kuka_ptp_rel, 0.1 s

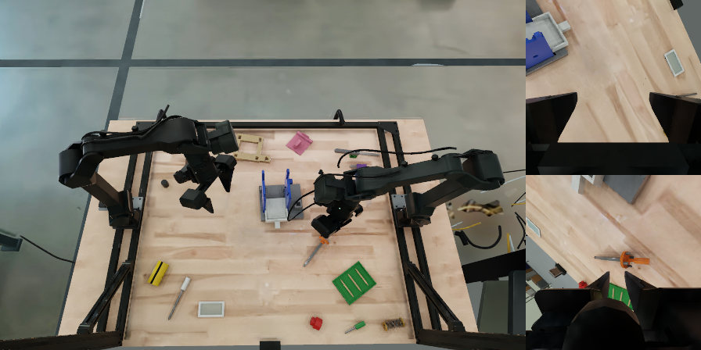R joints -2 82 46 -39 -25 52, -62 -183 88, -40 25 -88, 53 -72 -45, 21. L joints 15 91 83 -73 29 -143, -2 139 213, -43 -27 -86, -84 46 28, 79. Camera -302 28 1027, 42 -1 -91, 0 -100 1

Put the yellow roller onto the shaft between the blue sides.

R: PTP_REL {A1 -0.52, A2 -0.65, A3 -0.50, A4 -0.01, A5 -0.30, A6 -4.50}
R: GRIP(26.5)
L: GRIP(79.8)
